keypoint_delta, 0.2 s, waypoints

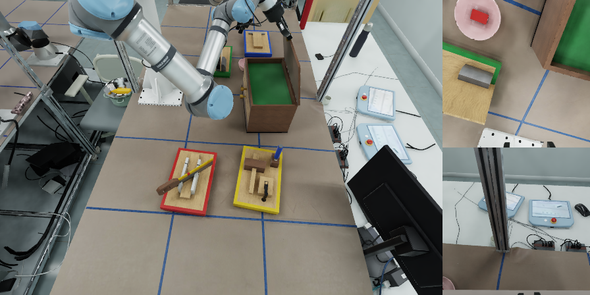R 315 553 1006, 65 76 1, 2 0 -100, 14. L 106 643 1231, -35 93 -12, 29 -2 -96, 42. Camera 1006, 1 82 57, 100 -1 0

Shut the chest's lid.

R480507499500500488499500514 L500500500501500495498500504
